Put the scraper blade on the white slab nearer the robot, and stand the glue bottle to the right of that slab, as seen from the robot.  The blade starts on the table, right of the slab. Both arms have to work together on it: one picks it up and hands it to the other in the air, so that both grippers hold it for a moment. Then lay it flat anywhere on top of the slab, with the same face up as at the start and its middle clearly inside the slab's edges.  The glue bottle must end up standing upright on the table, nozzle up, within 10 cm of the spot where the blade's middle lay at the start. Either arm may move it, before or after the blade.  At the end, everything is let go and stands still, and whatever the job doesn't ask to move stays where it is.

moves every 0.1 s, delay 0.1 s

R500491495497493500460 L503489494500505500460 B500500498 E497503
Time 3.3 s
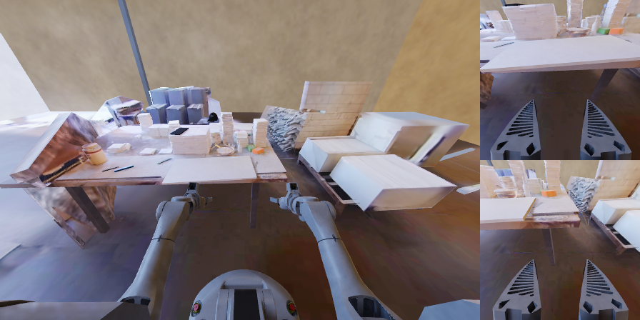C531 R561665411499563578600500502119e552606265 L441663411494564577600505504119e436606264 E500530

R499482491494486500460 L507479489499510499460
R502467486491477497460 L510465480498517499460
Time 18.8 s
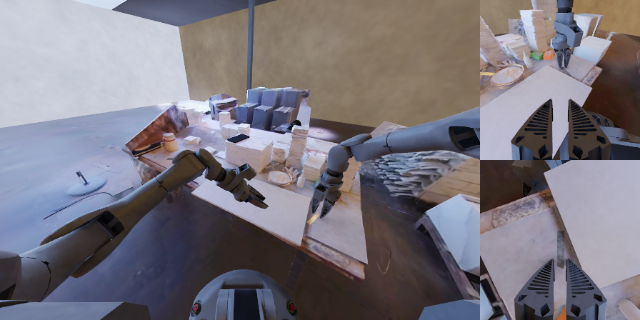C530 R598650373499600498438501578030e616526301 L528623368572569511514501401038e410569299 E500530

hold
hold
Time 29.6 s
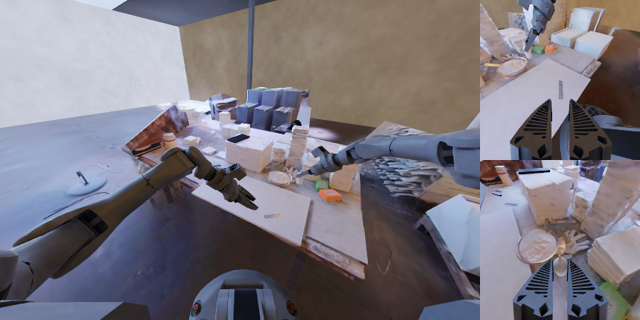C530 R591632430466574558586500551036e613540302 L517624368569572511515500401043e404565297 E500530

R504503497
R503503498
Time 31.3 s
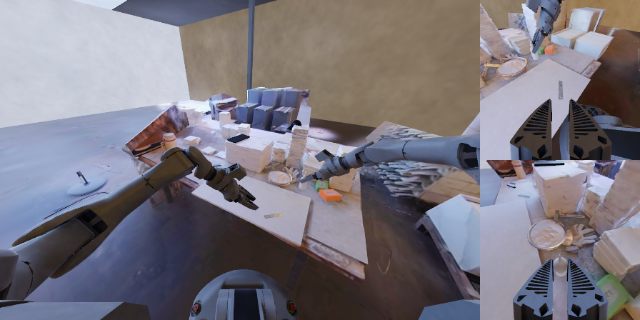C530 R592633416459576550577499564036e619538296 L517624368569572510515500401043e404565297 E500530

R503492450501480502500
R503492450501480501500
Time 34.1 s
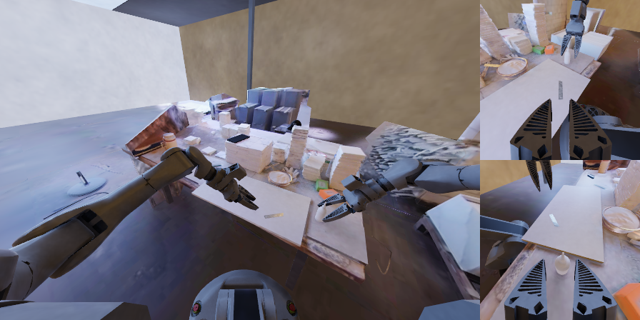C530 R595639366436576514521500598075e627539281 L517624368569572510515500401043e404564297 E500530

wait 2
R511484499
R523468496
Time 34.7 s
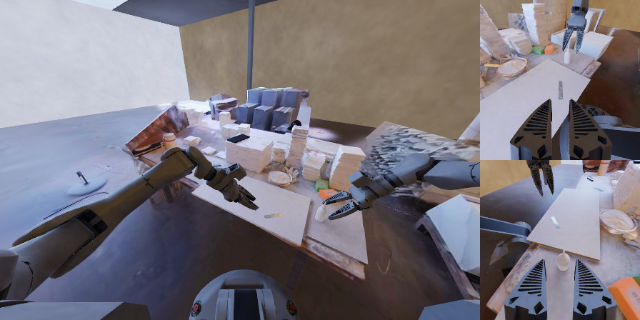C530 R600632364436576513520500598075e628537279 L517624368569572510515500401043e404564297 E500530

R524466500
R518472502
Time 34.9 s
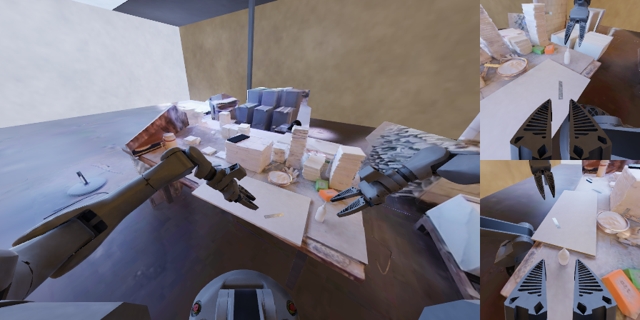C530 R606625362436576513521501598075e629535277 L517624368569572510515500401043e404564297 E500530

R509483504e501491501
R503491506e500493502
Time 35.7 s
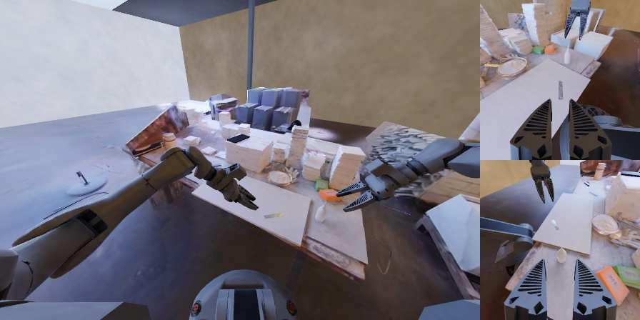C530 R609619363436576514521500598075e629533277 L517624368569572510515500401043e404564297 E500530

hold
hold
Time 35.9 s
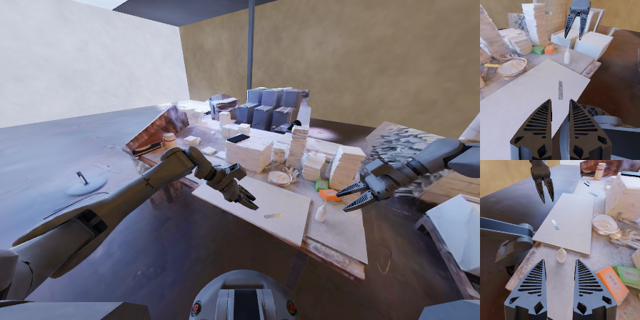C530 R609619363436576514521500598075e629533277 L517624368569572510515500401043e404564297 E500530

hold
hold
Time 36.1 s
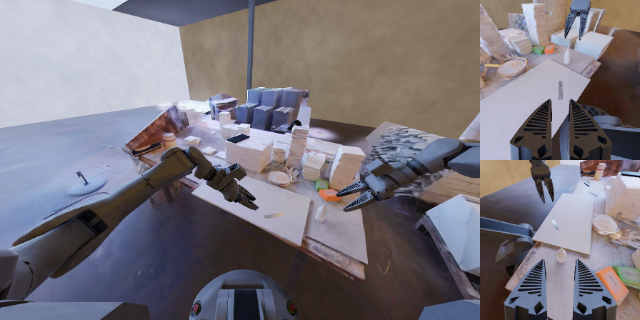C530 R609619363436576514521500598075e629533277 L517624368569572510515500401043e404564297 E500530

hold
hold
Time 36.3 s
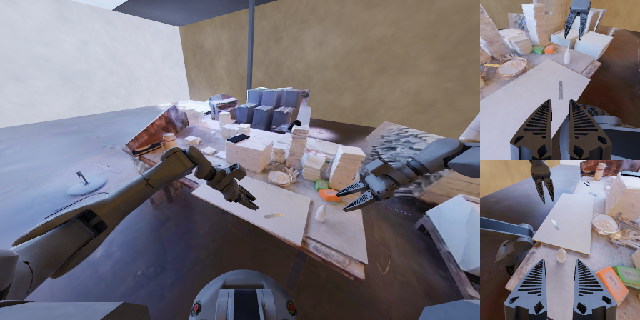C530 R609619363436576514521500598075e629533277 L517624368569572510515500401043e404564297 E500530

hold
hold
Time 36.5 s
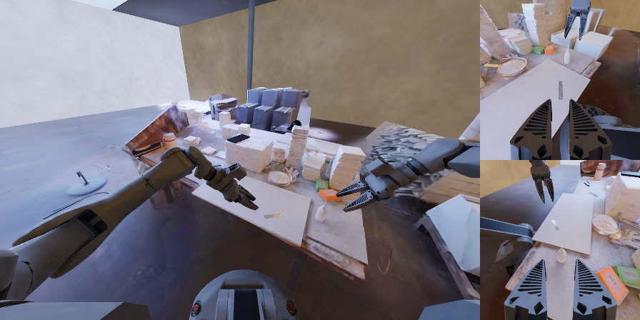C530 R609619363436576514521500598075e629533277 L517624368569572510515500401043e404564297 E500530

done
